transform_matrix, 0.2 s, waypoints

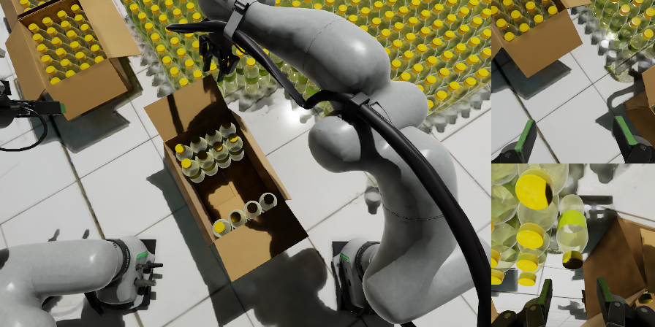R 572 91 214, -35 31 -88, -65 -76 -1, 56. L 349 446 403, 48 1 -88, 1 -100 0, 91. Camera 59 -45 929, 28 4 -96, 1 -100 -4
right matrix: 0.677 -0.647 -0.351 0.572 -0.567 -0.762 0.313 0.091 -0.470 -0.013 -0.883 0.214; gripper: 0.056
left matrix: 0.876 0.011 0.482 0.349 0.009 -1.000 0.007 0.446 0.483 -0.002 -0.876 0.403; gripper: 0.091

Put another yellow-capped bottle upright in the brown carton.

right matrix: 0.662 -0.658 -0.358 0.574 -0.579 -0.753 0.313 0.091 -0.476 0.000 -0.880 0.210; gripper: 0.057
